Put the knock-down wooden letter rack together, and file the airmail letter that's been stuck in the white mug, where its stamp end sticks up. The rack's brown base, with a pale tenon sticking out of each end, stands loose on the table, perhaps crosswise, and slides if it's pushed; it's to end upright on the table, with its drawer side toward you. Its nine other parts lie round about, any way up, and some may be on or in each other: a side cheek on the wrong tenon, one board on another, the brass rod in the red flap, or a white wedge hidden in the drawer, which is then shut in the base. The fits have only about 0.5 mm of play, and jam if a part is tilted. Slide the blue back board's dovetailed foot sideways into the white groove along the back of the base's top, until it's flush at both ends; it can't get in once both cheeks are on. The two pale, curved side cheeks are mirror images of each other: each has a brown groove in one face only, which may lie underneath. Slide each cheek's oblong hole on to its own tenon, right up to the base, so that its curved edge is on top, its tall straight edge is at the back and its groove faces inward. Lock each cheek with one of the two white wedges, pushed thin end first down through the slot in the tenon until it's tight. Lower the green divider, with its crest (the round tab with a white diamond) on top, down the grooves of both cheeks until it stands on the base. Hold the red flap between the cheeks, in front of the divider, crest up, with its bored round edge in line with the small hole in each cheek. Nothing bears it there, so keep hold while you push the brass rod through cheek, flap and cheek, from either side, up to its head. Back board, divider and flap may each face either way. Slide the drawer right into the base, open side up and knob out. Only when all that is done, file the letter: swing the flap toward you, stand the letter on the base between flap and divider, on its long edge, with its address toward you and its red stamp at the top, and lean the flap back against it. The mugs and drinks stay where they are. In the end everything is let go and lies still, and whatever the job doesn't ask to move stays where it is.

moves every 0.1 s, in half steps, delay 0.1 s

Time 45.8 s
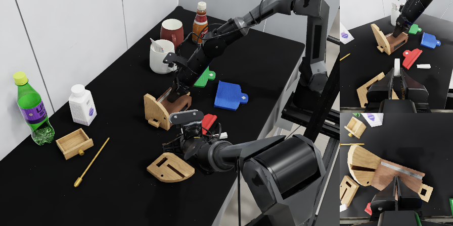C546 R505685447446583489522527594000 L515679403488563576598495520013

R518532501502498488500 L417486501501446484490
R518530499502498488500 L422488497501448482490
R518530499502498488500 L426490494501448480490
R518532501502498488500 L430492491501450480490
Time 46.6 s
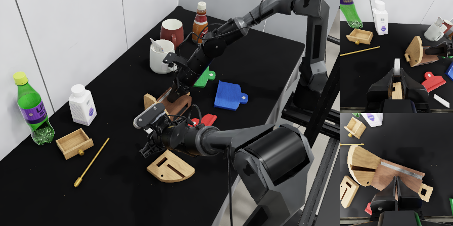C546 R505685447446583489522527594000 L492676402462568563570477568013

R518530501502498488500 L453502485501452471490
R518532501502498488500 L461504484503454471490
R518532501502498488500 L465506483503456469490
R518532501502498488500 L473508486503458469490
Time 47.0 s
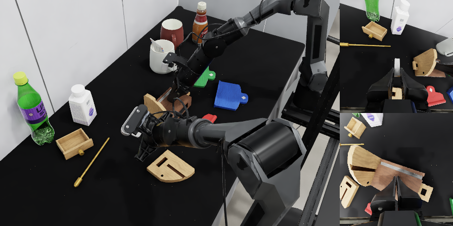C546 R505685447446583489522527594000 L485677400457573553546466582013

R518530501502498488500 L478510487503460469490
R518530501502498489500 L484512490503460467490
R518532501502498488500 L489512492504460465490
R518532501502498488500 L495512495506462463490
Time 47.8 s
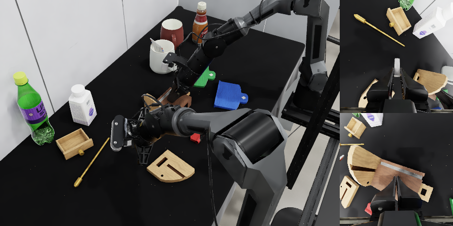C546 R505685447446583489522527594000 L481681399466584541498455590013

R518530501502498488500 L516508514509468458490
R518530501502498488500 L521504519509472456490
R518532501502498488500 L524502522511472456490
R518532501502498488500 L527498528513474455490
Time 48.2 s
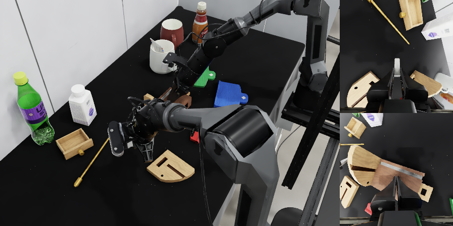C546 R505685447446583489522527594000 L483683401477588541474454585013

R518532501502498488500 L528496532515474455490
R518530501502498488500 L530492536515476453490
R518530501502498488500 L531488540517478453490
R518532501502498488500 L531482543519482452490
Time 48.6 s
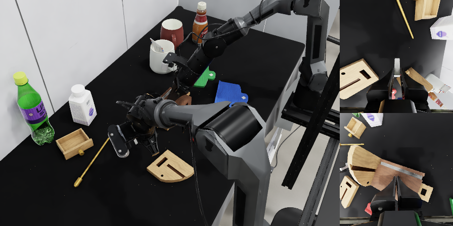C546 R505685447446583489522527594000 L487683407494589546450457575013

R518532501502498488500 L532480547521484454490
R518532501502498488500 L533476551521486454490
R518532501502498488500 L531472554521488456490
R518532501502498488500 L524476537515492469490
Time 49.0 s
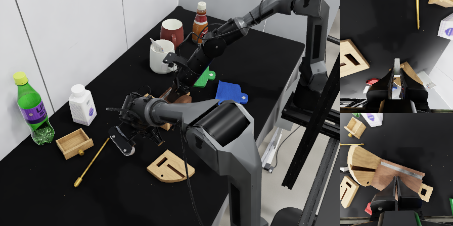C546 R505685447446583489522527594000 L490680415508583556433463564013

R518530501502498488500 L524478533516494473490
R518530501502498488500 L519478531516496475490
R518532501502498488500 L517480528513498480490
R518532501502498488500 L516480526511498480490
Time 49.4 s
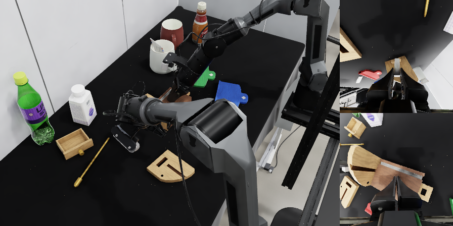C546 R505685447446583489522527594000 L492679420515577562426467559013

R518530501502498488500 L516482524511498482490
R518532501502498488500 L513484518510500486490
R518532501502498488500 L515486518508500487490
R518530501502498488500 L515486518508500489490
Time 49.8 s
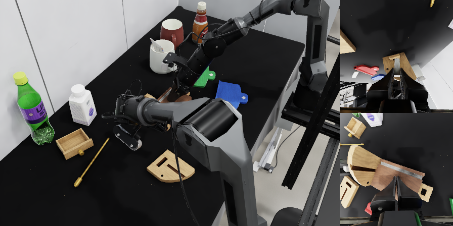C546 R505685447446583489522527594000 L493678422518574565423470556013

R518530501502498488500 L512488514508502489490
R518530501502498489500 L514492514507502491490
R518532501502498488500 L516494514507502491490
R518532501502498488500 L516496512505502493490
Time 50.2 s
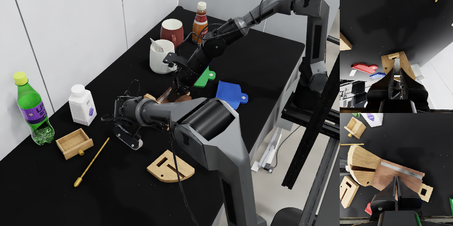C546 R505685447446583489522527594000 L493678424520572566421471554013

R518530501502498488500 L516496510503502495490
R518532501502498488500 L515496506503504495490
R518532501502498488500 L515494506
R518532501502498488500 L513494504
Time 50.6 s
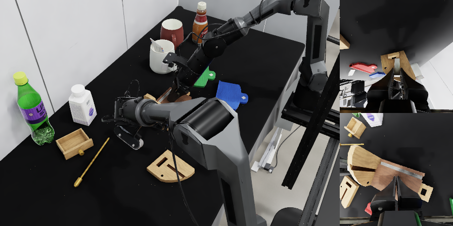C546 R505685447446583489522527594000 L493678424520571567421471554013

R518530501502498488500 L513494504
R518532501502498488500 L513494504
R518532501502498488500 L512494502
R518530501502498488500 L512496502
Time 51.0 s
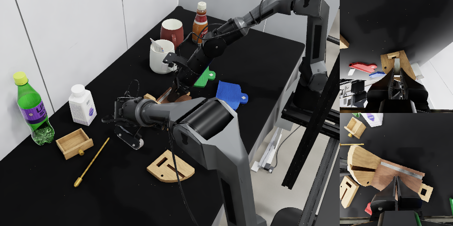C546 R505685447446583489522527594000 L494678425521570568421472554013

R518530501502498488500 L508498501
R518532501502498488500 L504498501
R518530501502498489500
R518532501502498488500
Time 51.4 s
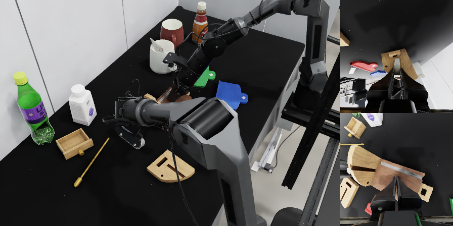C546 R505685447446583489522527594000 L495678425523570568421472555013

R518532501502498488500
R518532501502498488500
R518530501502498488500
R518532501502498488500
R518532501502498488500 L500504502
R518530501502498488500 L503506504
R518530501502498488500 L505512505
R518532501502498488500 L505518507498498500490
R518532501502498488500 L503522506
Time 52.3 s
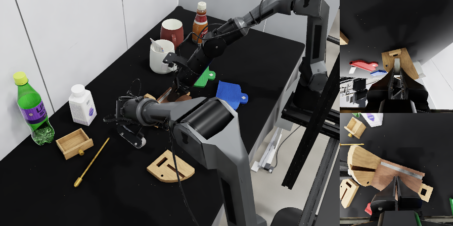C546 R505685447446583489522527594000 L496678426523570568421472555013

R518530501502498488500 L499526504
R518530501502498488500 L498522500
R518532501502498488500 L500520498
R518532501502498488500 L505512495
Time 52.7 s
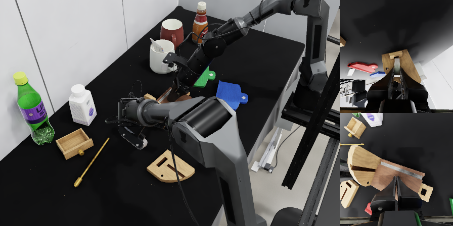C546 R505685447446583489522527594000 L496680426523570567421473555013

R518532501502498488500 L507506493
R518532501502498488500 L509504492
R518530501502498488500 L511504492
R518530501502498488500 L509508492496500499490
